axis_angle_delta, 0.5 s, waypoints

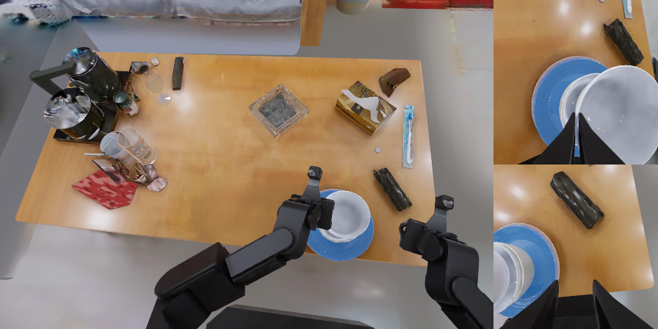R 553 -242 142, 44 9 -89, -17 -97 -19, 35. L 590 -30 146, 37 -39 -84, -22 -92 33, 3. Base. Camera 385 51 932, 36 15 -92, 12 -99 -11

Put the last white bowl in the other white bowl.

right position: 0.0 0.0 0.0; gripper: 3.6
left position: 0.1 0.4 -2.5; rotation: 0.11 0.84 0.54 0.6; gripper: 0.0
base: 0.0 0.0 0.0
